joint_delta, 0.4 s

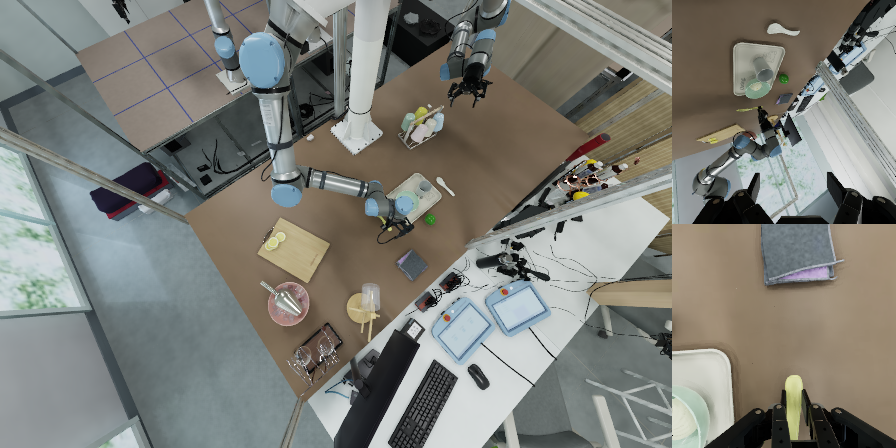R joints 51 -57 76 -77 123 53, 613 -324 69, 0 0 -100, -8 -100 0, 22. L joints -43 -98 -122 -160 -100 -181, 446 178 442, 48 -80 -35, 85 34 40, 88. Camera 701 -768 1222, -23 19 -95, 64 77 0

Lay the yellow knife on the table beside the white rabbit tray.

R468572374571483496478
